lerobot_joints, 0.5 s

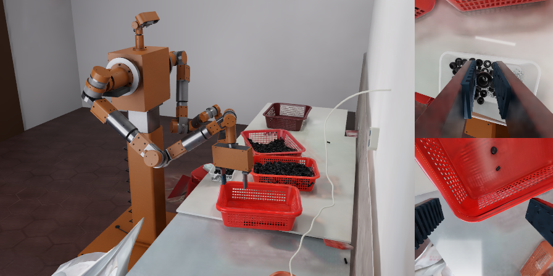R joints 149 -79 -111 -70 28 118 -60, 549 -266 189, 9 2 -100, 97 -21 8, 88. L joints -98 -112 137 -100 32 120 -44, 407 159 110, 21 24 -95, 20 -96 -20, 17. Camera 954 -1673 916, -33 88 -34, 94 35 0
{"right_j1.pos": 148.9, "right_j2.pos": -79.3, "right_j3.pos": -110.7, "right_j4.pos": -70.3, "right_j5.pos": 27.6, "right_j6.pos": 118.3, "right_j7.pos": -59.7, "right_grip.pos": 100, "left_j1.pos": -97.6, "left_j2.pos": -111.8, "left_j3.pos": 136.9, "left_j4.pos": -99.8, "left_j5.pos": 31.9, "left_j6.pos": 119.9, "left_j7.pos": -44.1, "left_grip.pos": 19}

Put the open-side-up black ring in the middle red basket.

{"right_j1.pos": 149.1, "right_j2.pos": -79.7, "right_j3.pos": -111.2, "right_j4.pos": -70.0, "right_j5.pos": 27.3, "right_j6.pos": 118.2, "right_j7.pos": -59.7, "right_grip.pos": 100, "left_j1.pos": -114.2, "left_j2.pos": -110.7, "left_j3.pos": 125.1, "left_j4.pos": -94.5, "left_j5.pos": 18.5, "left_j6.pos": 120.3, "left_j7.pos": -36.9, "left_grip.pos": 13}
